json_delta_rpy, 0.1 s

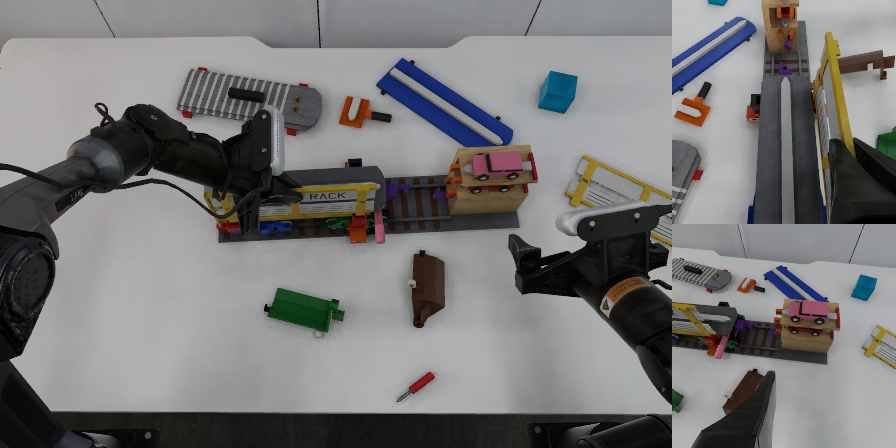R 242 -262 234, 75 14 -65, 18 -98 0, 99. L 343 64 160, 3 -71 -70, -100 -4 0, 6. Camera 11 5 845, 38 0 -92, -2 -100 -1

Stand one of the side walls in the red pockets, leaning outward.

{"left": {"position": {"x": -0.4, "y": -0.6, "z": -2.5}, "grip": 0.00}}
